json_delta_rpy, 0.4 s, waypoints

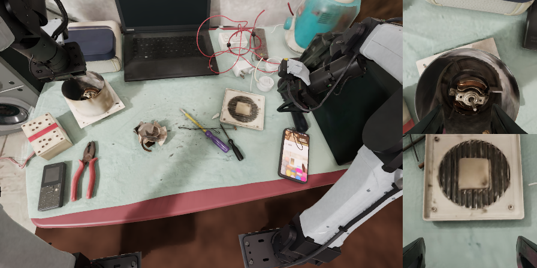R 383 -316 104, 17 50 -85, 94 -34 -1, 75. L 480 264 154, 44 10 -89, 21 -98 0, 39. Camera 73 5 533, 45 -12 -89, -14 -99 6

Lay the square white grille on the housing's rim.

{"right": {"position": {"x": 0.2, "y": 0.1, "z": 0.1}}, "left": {"position": {"x": -0.7, "y": -31.7, "z": 20.1}, "rotation": {"roll": -2.5, "pitch": -1.9, "yaw": -2.9}, "grip": 0.40}}
